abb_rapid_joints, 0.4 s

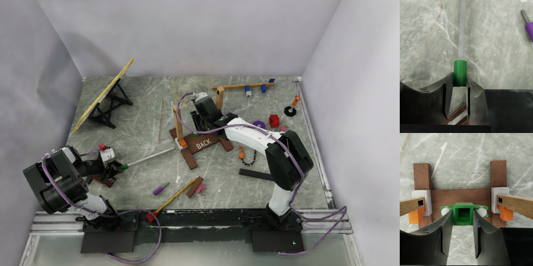R joints 40 102 71 -16 10 9, 364 -35 107, 63 29 -72, 44 -90 2, 30. L joints 36 86 35 -57 58 110, 203 294 50, 38 -78 -49, -90 -44 1, 20. Camera -180 -11 963, 51 -2 -86, -1 -100 1
T_ROB_R: MoveAbsJ [39.8,101.8,70.6,-16.2,9.8,9.2], vmax, fine, tool0;
T_ROB_R: g_MoveTo 29.9;
T_ROB_L: MoveAbsJ [35.5,85.9,35.1,-57.0,58.3,109.8], vmax, fine, tool0;
T_ROB_L: g_MoveTo 19.9;

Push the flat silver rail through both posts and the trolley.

T_ROB_R: MoveAbsJ [39.4,104.1,69.9,-11.0,7.5,8.2], vmax, fine, tool0;
T_ROB_R: g_MoveTo 0.0;
T_ROB_L: MoveAbsJ [35.7,86.0,34.3,-57.8,64.4,109.3], vmax, fine, tool0;
T_ROB_L: g_MoveTo 0.0;
